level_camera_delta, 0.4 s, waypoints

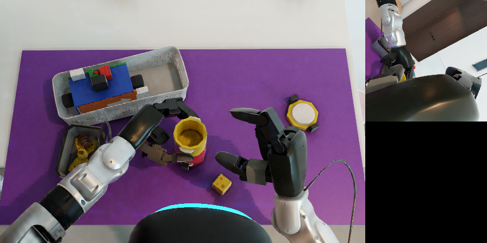R 59 647 237, -94 -1 34, 18 -87 46, 72, tips -33 39 136, -36 123 128, -56 41 57. L 5 768 274, 93 31 -20, 20 3 98, 54, tips 7 52 133, 7 116 137, 44 42 57. Camera 855, -1 93 37, 100 1 0

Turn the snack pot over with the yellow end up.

R500500500500500500505t500501500i500499500 L502503496498501500521t502494500i501505500m500500500
